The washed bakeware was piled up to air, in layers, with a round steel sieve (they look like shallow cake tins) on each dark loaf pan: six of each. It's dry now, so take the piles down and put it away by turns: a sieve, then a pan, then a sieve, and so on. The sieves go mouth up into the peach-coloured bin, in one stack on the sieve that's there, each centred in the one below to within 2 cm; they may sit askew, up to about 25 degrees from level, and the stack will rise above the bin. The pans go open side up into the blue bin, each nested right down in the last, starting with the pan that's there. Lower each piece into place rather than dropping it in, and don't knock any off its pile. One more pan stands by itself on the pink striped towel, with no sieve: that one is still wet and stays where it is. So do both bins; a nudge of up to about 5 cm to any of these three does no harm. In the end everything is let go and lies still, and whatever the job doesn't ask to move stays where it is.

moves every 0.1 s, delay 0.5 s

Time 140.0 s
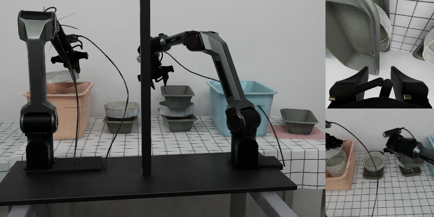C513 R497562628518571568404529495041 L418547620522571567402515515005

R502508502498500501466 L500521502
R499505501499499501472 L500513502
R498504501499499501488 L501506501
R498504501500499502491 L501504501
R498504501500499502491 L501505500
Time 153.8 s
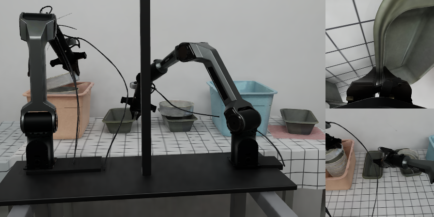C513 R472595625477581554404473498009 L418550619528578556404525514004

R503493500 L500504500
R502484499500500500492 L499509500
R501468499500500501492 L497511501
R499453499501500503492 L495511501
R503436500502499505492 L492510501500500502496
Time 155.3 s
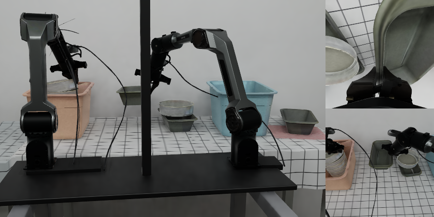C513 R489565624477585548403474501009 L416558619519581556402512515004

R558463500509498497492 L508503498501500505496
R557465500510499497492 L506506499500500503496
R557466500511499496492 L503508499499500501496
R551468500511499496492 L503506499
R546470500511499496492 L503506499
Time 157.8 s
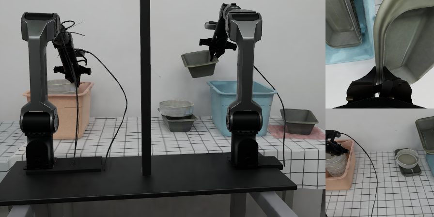C513 R551534626486576563401487494009 L416561620506580560401497515004

R526504494497498495492 L501502499499500500516
R544506490496496492492 L500492496499500500511
R556509487494495491492 L497477494
R562513487493495492492 L498462490501500500516
R564517487492495494492 L499446489503500501516
R560525491492497499492 L515438491504505501507
R554530493492498503492 L529438491504509501500
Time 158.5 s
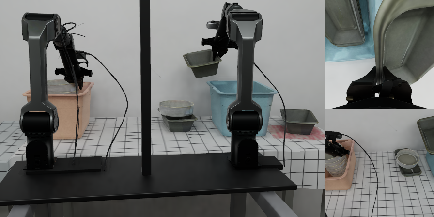C513 R556534626487577563401490492009 L418563619507581558401498515019

R542536498493500507492 L545456493503512501500
R532539500494501509492 L554471496502514500500
R520541502495502510492 L558485499502514500500
R512542503496503509492 L559495503501514500500
R506542502497503506492 L559501504502513500500
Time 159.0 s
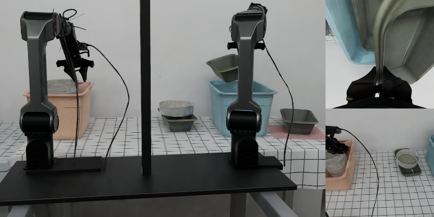C513 R584539623491581558401498488009 L424551614512585552402501520035

R503541502497503503492 L558503506503512499500
R501537500498502501492 L558503507504512499500
R499534499498501499492 L558503510506511498500
R497531499498500498492 L559502511508510497500
R496530498 L559503512509510496500
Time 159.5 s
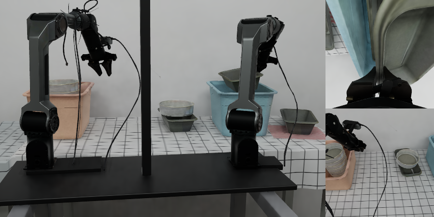C513 R593553625485583554401488491009 L452551612524587544409505541035

R496527498498499499492 L560503513510509496500
R496525497 L560502513511509495500
R497519497 L561502513512508494500
R497514497 L561502513513508494500
R496511497 L560501514514507493500
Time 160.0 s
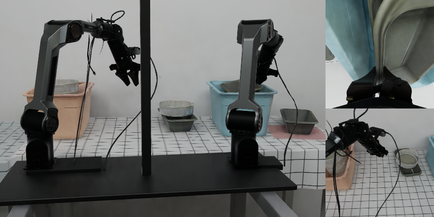C513 R594563625489583555401490494009 L476560612531588537417507555035

R496510497 L560500514514507492500
R497508497 L555498514514506491500
R498505498 L551495514514506491500
R498502499 L544492514513504491500
R499502499 L539489515513504491500
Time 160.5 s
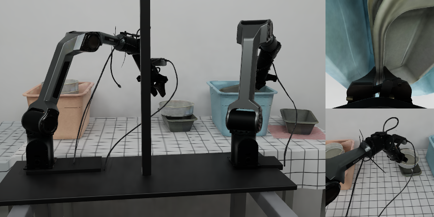C513 R593568626490583555401492493009 L505572613540584537426506567035

R499502499 L524482515511502493500
R499502499 L511477514510501495500
R499501499 L503473515508500495500
R499501499 L500472515508499495500
R499501499 L500473514507499496500
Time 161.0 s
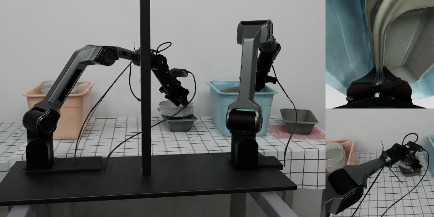C513 R593570625489584554401491493009 L525581614548578540432505573035

R499501499 L499474514507499496500
L499477512506499496500
L498482509504499497500
L498488506503500499500
L498494504
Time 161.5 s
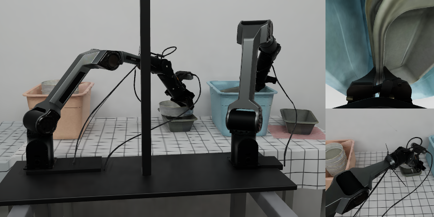C513 R593570625489584554401491493009 L530582614551576541434504575035

L499499501
hold
hold
L500501499
hold
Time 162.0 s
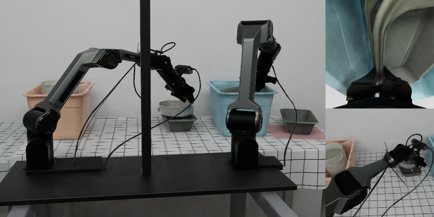C513 R593570625489584554401491493009 L530576617553571546433502574035

hold
L500501499
hold
R500500500500500499514 L502508500498500501500
R500500500500500499514 L504515502497500503500
R500500500500500499509 L505523502496500504500
L505529502495500505500
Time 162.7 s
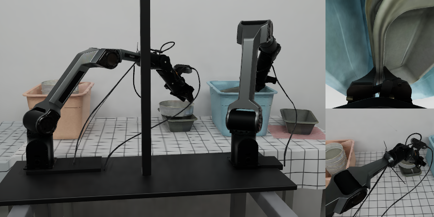C513 R593570625489584554401491493009 L529576618553571546433501574035

L504527501496500504485
L503523501497500503485
L502515500498500502473
L501510499499500501479
L501507499499499500494
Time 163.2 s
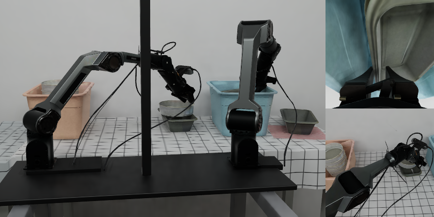C513 R593570625489584553401491493022 L531580619551574544433501575035

L501506499
L501506499
L501506499
L501506499
L501506499
